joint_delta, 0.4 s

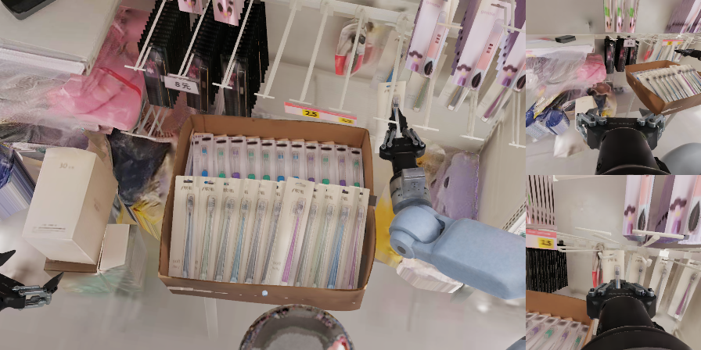R joints -154 -38 92 102 81 21 49, 682 -211 720, 99 7 -15, 9 -99 10, 10. L joints 130 -52 -110 -122 -51 36 52, 291 461 767, 74 -30 -60, -36 -93 2, 103. Camera -87 27 1950, 44 3 -90, 6 -100 0

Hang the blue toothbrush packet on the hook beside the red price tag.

R501471472462517574486490
